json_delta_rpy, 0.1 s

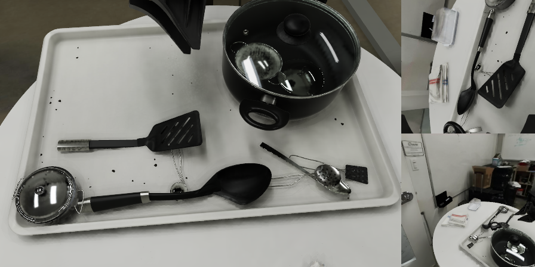R 555 -16 171, 85 -5 -53, -51 -32 -79, 45. Camera 901 0 539, -45 0 -89, 0 100 -1

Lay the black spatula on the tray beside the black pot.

{"arm": {"position": {"x": -1.1, "y": -1.6, "z": -7.8}, "rotation": {"roll": 2.7, "pitch": -0.8, "yaw": -2.9}, "grip": 0.60}}
